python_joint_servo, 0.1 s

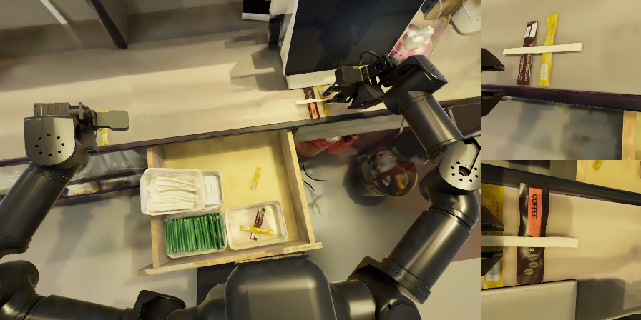R joints 83 -129 -66 -56 -42 -8 69, 588 -346 28, 16 47 -87, 98 0 18, 20. L joints 58 119 56 -96 -6 34 -85, 523 461 113, 18 34 -92, -98 0 -20, 20. Camera 202 32 772, 26 -4 -96, -15 -99 0
right.servo_j([1.449, -2.257, -1.148, -0.972, -0.734, -0.145, 1.206])
right.gripper.move(0.020)
left.servo_j([1.008, 2.075, 0.973, -1.678, -0.102, 0.588, -1.480])
left.gripper.move(0.020)

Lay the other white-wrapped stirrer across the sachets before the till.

right.servo_j([1.447, -2.259, -1.151, -0.970, -0.734, -0.147, 1.209])
right.gripper.move(0.021)
left.gripper.move(0.021)
